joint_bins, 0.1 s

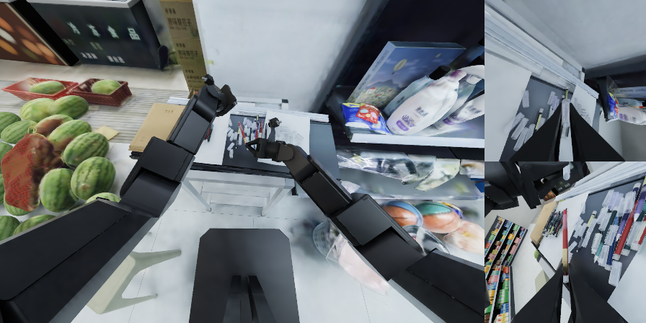R joints -15 18 37 -95 -65 -9 37, 542 0 73, 49 75 -44, 37 -64 -67, 8. L joints 36 -7 -26 75 64 34 -44, 719 61 120, 64 -48 -60, 11 -71 69, 11. Torso joints 27. Base. Camera 219 26 531, 48 0 -88, 1 -100 1

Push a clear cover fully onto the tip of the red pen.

128 128 128 130 126 131 128 9 126 128 128 130 127 129 128 17 128 128 128 128
